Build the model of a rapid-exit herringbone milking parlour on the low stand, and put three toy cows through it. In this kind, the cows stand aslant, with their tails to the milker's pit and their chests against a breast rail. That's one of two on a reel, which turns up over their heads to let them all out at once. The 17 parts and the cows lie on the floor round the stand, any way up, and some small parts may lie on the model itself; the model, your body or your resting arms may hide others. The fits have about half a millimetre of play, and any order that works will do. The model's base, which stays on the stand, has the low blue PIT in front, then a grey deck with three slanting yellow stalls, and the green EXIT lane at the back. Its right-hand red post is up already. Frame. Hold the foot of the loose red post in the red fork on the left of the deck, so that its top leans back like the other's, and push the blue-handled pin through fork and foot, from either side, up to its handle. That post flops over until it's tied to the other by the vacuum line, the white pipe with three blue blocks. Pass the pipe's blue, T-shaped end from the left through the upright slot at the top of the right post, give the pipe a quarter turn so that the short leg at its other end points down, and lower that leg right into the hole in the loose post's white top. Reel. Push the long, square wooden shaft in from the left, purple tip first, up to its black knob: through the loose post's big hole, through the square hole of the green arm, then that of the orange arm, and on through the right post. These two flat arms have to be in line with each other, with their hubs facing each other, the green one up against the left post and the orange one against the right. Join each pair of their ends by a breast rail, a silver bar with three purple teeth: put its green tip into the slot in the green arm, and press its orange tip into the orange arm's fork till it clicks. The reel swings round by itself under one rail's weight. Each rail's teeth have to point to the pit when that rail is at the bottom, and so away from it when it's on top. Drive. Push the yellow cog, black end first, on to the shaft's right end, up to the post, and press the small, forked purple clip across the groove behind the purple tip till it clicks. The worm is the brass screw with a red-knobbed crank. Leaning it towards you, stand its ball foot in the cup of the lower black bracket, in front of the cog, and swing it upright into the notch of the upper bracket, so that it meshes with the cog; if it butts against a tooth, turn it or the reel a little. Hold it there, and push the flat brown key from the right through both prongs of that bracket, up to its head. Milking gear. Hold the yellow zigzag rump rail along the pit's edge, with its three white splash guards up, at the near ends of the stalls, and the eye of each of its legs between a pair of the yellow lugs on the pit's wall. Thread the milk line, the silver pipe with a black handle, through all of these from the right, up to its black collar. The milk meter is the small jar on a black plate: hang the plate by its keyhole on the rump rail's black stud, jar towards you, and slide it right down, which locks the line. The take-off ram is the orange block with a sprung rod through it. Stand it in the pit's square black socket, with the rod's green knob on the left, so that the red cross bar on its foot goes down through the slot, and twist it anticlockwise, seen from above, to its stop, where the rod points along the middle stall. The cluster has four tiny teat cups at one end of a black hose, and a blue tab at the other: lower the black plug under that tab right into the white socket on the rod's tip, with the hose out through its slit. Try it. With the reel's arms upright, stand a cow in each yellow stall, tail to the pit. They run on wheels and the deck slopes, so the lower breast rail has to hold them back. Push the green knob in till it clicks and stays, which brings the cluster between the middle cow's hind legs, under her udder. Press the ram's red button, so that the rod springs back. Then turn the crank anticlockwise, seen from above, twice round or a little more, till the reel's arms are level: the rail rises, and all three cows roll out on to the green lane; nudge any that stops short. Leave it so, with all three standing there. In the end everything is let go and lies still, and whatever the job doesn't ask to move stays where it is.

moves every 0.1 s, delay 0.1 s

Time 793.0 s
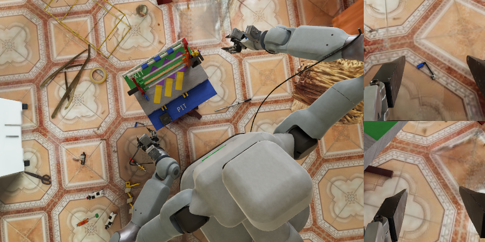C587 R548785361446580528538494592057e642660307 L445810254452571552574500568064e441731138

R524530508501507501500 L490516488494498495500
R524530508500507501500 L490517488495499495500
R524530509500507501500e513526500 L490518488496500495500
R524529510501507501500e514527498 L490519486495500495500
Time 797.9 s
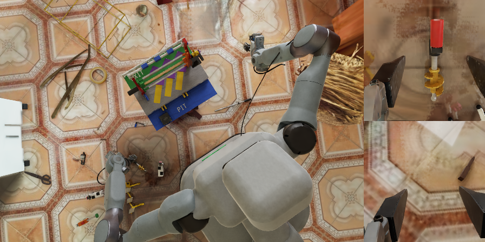C587 R596846386503581558599489509057e616698330 L423869206509599492562501579064e432731151

R464468480496482499500
R465468480496482498500
R463467480496482498500
R462467481496482498500
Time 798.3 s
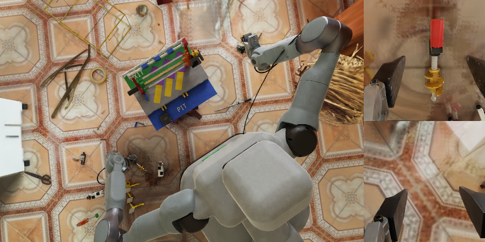C587 R581833379491584553592487536057e616684329 L423869206509599492562501579064e432731151

R463467481496481498500
R463467481496481499500e501469491
R463466481496482499500e502470490
R464467481496482498500
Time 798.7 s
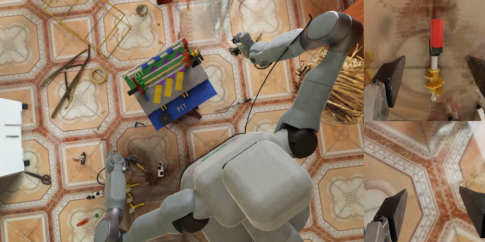C587 R566820371480588543578487561057e614670327 L423869206509599492562501579064e432731151

R462466482497481498500
R463466483497482498500
R464467482496482498500
R464466483496481498500e493476489
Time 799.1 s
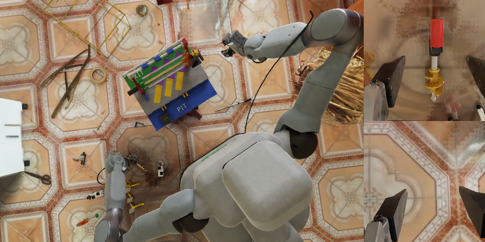C587 R551806364473591532558489581057e610658323 L423869206509599492562501579064e432731151

R463466483497481499500e494478489
R461465484497482499500
R462466483496482498500
R461465486497481499500
